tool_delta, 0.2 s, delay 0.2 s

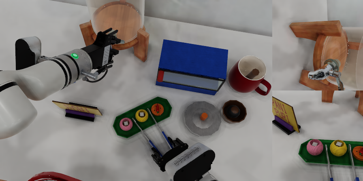R 75 734 146, -39 70 60, 84 0 55, 45. L -54 563 355, 44 61 66, 19 -78 60, 23. Camera 754, 0 92 39, 100 0 0

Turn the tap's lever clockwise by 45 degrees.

R520497480500500499498 L500500500500500500501
